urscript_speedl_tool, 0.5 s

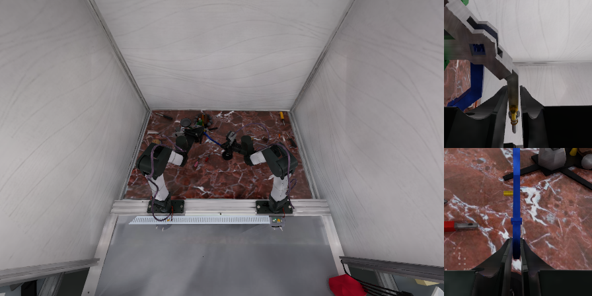R 15 885 547, -85 21 49, 49 -4 87, 8. L -111 791 611, 35 -3 94, -4 -100 -1, 10. Camera 964, 1 86 51, 100 -1 0

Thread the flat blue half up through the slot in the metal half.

speedl(in_tool([-0.016, -0.001, 0.009, 0.00, -0.01, 0.01]), a=5) # right
rq_move(255) # right
speedl(in_tool([0.000, 0.000, 0.000, 0.00, 0.00, 0.00]), a=5) # left
rq_move(255) # left
